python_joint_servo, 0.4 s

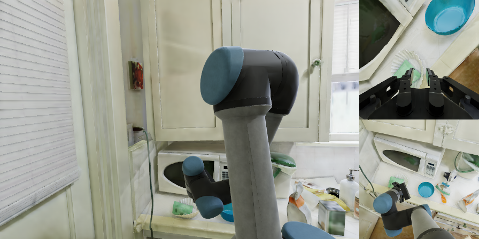R joints -191 -79 145 -187 -106 81, 453 -21 98, 43 -37 -83, -88 3 -47, 28. Camera -157 427 554, 85 -52 -9, -52 -85 -3
arm.servo_j([-3.332, -1.379, 2.528, -3.257, -1.855, 1.422])
arm.gripper.move(0.028)

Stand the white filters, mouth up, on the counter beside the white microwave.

arm.servo_j([-3.247, -1.320, 2.527, -3.309, -1.900, 1.553])
